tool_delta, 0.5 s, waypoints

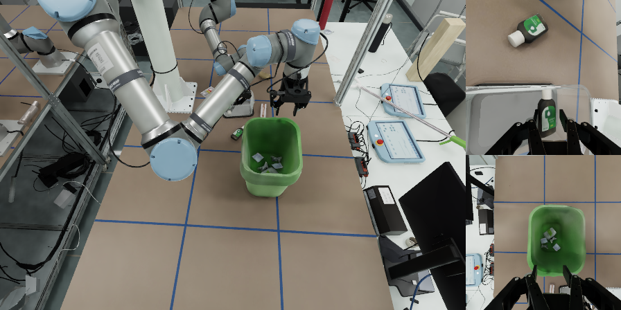R 192 647 636, 0 100 -1, -100 0 6, 61. L -30 987 1030, -46 88 -15, -88 -47 -8, 50. Camera 1021, -1 82 57, 100 1 0

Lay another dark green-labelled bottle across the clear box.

R500500500500500500499 L508544417500500500499
